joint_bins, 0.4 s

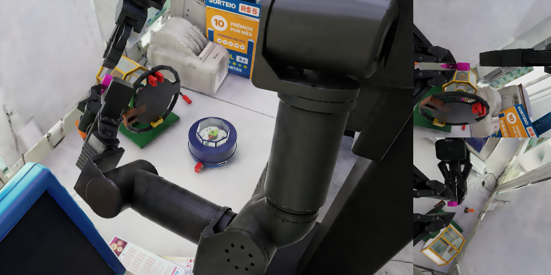R joints -71 -18 67 -95 -124 53 -70, 472 92 334, 42 30 -86, 54 -84 -3, 27. L joints 1 25 -3 -95 -9 -19 -45, 487 129 256, 60 -76 -25, -74 -40 -54, 12. Camera -21 596 847, 27 -58 -77, -90 -43 0

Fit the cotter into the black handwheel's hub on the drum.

121 125 137 126 126 121 133 65 124 123 128 134 134 125 130 1
